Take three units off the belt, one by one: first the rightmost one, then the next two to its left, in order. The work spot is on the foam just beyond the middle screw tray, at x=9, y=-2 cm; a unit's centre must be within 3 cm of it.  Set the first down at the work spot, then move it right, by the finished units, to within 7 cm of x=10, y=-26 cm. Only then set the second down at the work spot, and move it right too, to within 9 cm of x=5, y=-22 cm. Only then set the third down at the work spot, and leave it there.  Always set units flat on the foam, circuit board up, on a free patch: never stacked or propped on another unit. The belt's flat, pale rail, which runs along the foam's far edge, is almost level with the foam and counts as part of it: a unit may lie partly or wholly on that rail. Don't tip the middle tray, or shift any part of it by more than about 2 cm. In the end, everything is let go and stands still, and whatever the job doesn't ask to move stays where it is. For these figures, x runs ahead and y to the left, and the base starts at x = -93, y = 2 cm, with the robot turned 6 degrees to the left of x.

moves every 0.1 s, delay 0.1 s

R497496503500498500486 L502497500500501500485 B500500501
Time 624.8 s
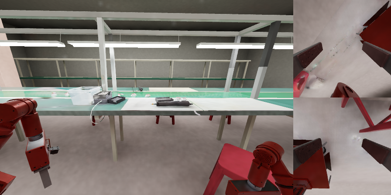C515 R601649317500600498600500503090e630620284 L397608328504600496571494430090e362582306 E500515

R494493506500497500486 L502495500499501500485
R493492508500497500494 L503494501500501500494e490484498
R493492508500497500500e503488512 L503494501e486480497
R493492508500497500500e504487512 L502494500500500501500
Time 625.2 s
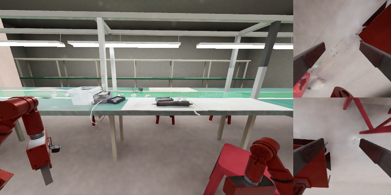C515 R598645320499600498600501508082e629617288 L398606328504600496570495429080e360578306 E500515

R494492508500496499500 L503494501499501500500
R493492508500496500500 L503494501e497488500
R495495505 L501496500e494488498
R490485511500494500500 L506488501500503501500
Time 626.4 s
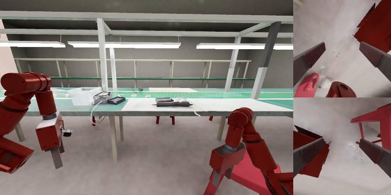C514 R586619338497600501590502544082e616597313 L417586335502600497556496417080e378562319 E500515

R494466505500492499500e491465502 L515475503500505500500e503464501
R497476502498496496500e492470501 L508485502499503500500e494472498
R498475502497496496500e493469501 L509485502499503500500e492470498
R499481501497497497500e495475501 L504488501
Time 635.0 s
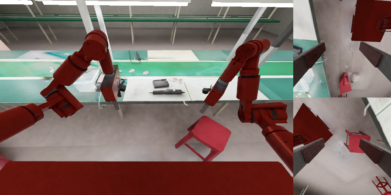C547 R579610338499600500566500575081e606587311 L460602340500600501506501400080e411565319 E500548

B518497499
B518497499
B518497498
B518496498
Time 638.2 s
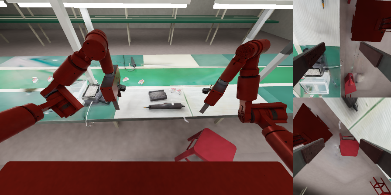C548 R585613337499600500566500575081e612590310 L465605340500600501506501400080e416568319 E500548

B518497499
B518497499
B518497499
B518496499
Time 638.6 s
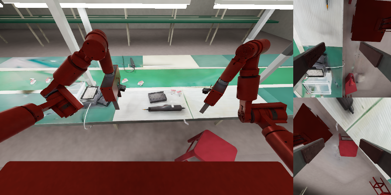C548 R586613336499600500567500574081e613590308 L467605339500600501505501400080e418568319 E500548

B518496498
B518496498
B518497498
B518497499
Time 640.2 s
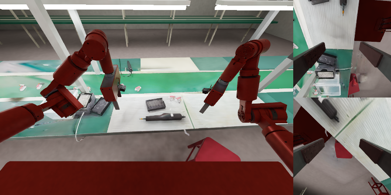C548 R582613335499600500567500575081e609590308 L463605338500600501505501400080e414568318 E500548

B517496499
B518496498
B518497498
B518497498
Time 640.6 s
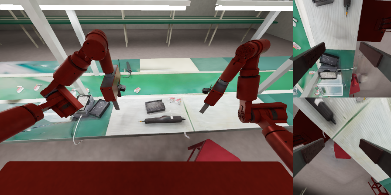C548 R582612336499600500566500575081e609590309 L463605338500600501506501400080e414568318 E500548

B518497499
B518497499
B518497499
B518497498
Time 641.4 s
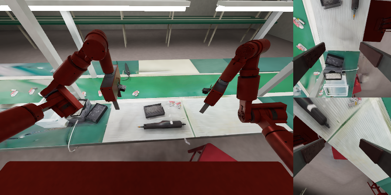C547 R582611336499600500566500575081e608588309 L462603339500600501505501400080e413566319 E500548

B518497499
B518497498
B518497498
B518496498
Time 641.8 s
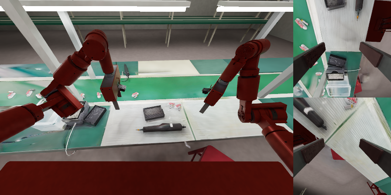C547 R583611330499600500567500574081e609588303 L463603334500600501505501400080e414567314 E500548

B518496498
B518496499
B518497499
B518497499
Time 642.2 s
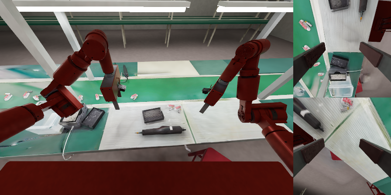C548 R581611331499600500566500575081e608588304 L461603334500600501505501400080e412567314 E500548

B518497498
B518497498
B518497499
B518497499
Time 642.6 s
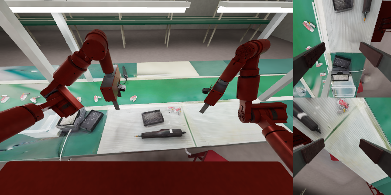C547 R582612339499600500566500575081e609590312 L463605340500600501506501400080e414568320 E500548

B518496499
B518496498
B518496498
B518497498
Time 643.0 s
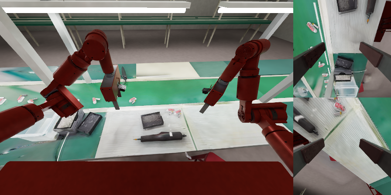C548 R580614337499600500565500576081e607591310 L461606338500600501507501400080e412569317 E500548

B518497498
B518497499
B518497499
B518497499
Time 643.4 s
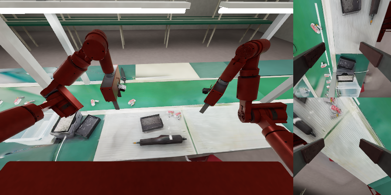C547 R584613336499600500565500576081e611590309 L464605338500600501507501400080e416568317 E500548

B518497499
B518496498
B518496498
B518496499
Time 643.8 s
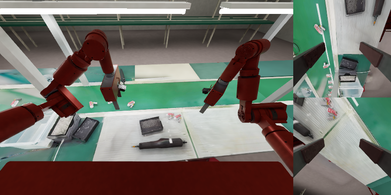C547 R582612341499600500566500575081e609589314 L462604344500600501506501400080e413568323 E500548

B518497499
B518497499
B518497498
B518497498
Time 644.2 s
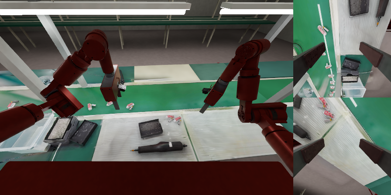C547 R581613339499600500566500576081e608590312 L462605340500600501506501400080e413568319 E500548

B518496498
B518496499
B518496499
B518497498
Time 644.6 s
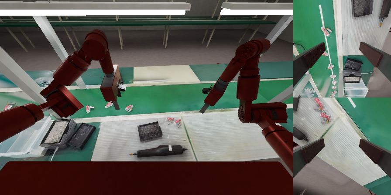C547 R584612336499600500566500575081e611590309 L464605337500600501506501400080e415568317 E500548

B518497498
B518497498
B518497499
B518497499
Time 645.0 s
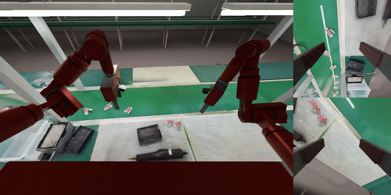C547 R582613337499600500565500576081e610590310 L463605337500600501507501400080e414568316 E500548

B518497499
B513497499
B508498499
hold
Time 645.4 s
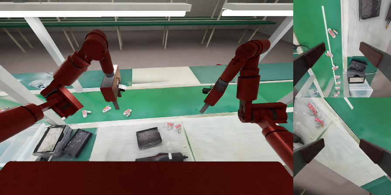C547 R582611337499600500566500575081e609588309 L463603340500600501505501400080e414566319 E500548

hold
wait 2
L500500500499501500500e500500500
L501502501499503499500e500501500
L503505503499505499500e500502500
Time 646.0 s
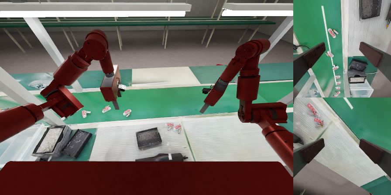C547 R582611336499600500566500575081e609588309 L462604339500600500504500400080e413567319 E500548

L504508505498508499500e501502499
L505511506498510498500e500504499
L505513507498511497500e500505499
L505515508498513497500e501506499
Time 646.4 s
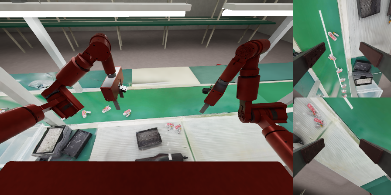C547 R582611336499600500566500575081e609588309 L464609342503600497486497401080e413569318 E500548

L505518509497514497500e502506499
L505520510497515497500e502506498
L504521511498516497500e502506498
L503522511499516497500e501507498
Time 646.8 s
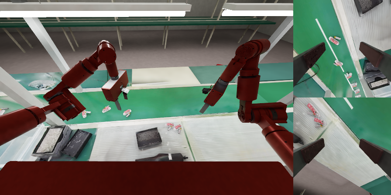C547 R582611336499600500566500575081e609588309 L466618347506600493463496407080e414572318 E500548

L502522511499516497500e501507498
L501523510499517497500e501507498
L500523510500516497500e501507498
L499523509500515497500e501507498
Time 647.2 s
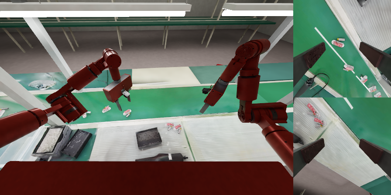C547 R582611336499600500566500575081e609588309 L467626351508599491443497418080e414574317 E500548

L498523508500515497500e501506498
L497521508500514498500e501505498
L497519507500512499500e502504498
L498516505500510499500e501504499
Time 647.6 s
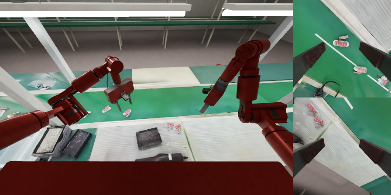C547 R582611336499600500566500575081e609588309 L465636355509599489426499433080e415577316 E500548

L498513504500508499500e500503499
L498509503500506499500e500503499
L498505501500504499500e499502499
L499502500e499501500
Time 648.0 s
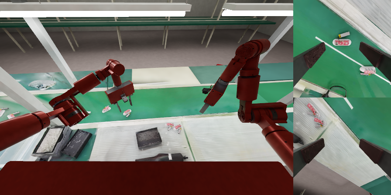C547 R582611336499600500566500575081e609588309 L465639356510599488421500438080e415578316 E500548

hold
hold
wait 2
L500506500500500500480
L500512499500500500480
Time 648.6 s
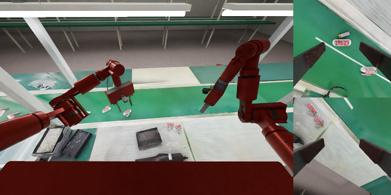C547 R582611336499600500566500575081e609588309 L465641356510599488421501439065e415579315 E500548

L500514499500500500492
L500514499
L500511499
L500511499
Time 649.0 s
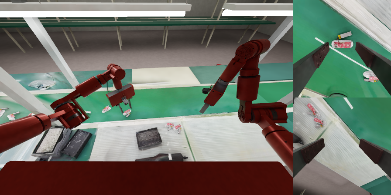C547 R582611336499600500566500575081e609588309 L465646355510599488421501439061e415581315 E500548

L500513500
L500511500
L500507499
L500505499
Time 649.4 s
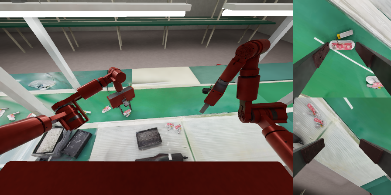C547 R582611336499600500566500575081e609588309 L465650355510599488421501439061e415583314 E500548

L500503500500500500472
L500500500500500500472
L500500500500500500486
L499500500500500500486
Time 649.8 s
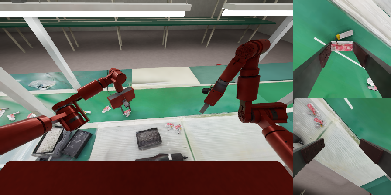C547 R582611336499600500566500575081e609588309 L465651355510599488421501439047e415583314 E500548

L500500500500500500486
L500492500
L500483500
L506478496
L511476493
L514476491
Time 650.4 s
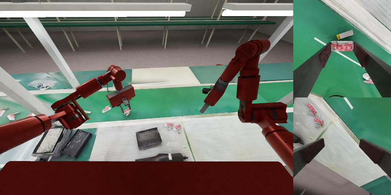C547 R582611336499600500566500575081e609588309 L468642353510599488421500439047e416580315 E500548

L514476491
L508486495e501490503
L502495499e498494502
hold
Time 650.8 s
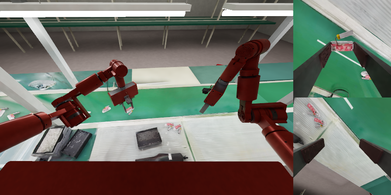C547 R582611336499600500566500575081e609588309 L471637351510599488421501439047e417578315 E500548

hold
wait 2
L503501498500499500490e502501499
L510504493500496501490e507506497
L520508486500492501490e513510494
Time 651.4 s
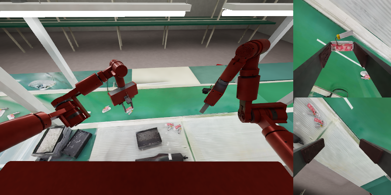C547 R582611336499600500566500575081e609588309 L472638350510599489423500436047e418579314 E500548

L528510479500489501490e517515491
L533510476500487501490e520516489
L535508474500486500490e521516487
L534506474500487499490e520516487
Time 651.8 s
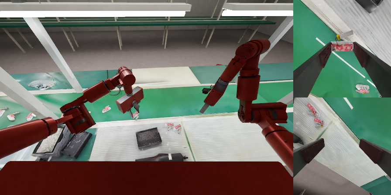C547 R582611336499600500566500575081e609588309 L485641341511599491437500422047e425585311 E500548

L531504476500488499490e518513487
L525501481500490499490e515510490
L515500489500494499490e508506493
L505500496e503503497
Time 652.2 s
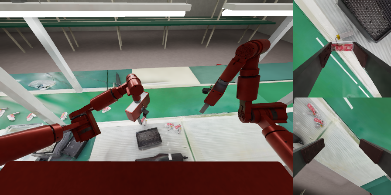C547 R582611336499600500566500575081e609588309 L496642333514599492449500414047e431589307 E500548

hold
hold
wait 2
L500506500
L500512500
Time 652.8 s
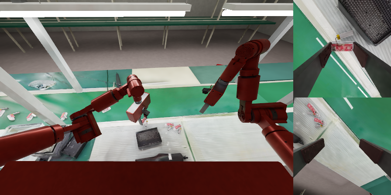C547 R582611336499600500566500575081e609588309 L496644332514599492450501414047e432591306 E500548

L500514499
L500511500
L500508500e495500502
L500507500e495499503
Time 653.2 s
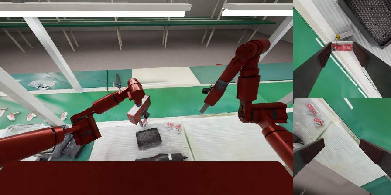C547 R582611336499600500566500575081e609588309 L496649332514599492449500414047e431592305 E500548

L499505500
L500503500
L500501500500500500514
L500500500500500500511
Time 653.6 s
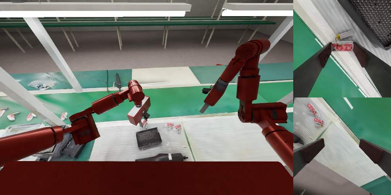C547 R582611336499600500566500575081e609588309 L496650332514599492449500414056e430592306 E500548

hold
hold
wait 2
L500489500
L500478500
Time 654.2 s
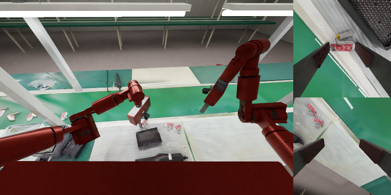C547 R582611336499600500566500575081e609588309 L496647332513599492449500414058e430591306 E500548

L493474504500500500521
L485475506500500500521
L483475508501500500508
L483475508
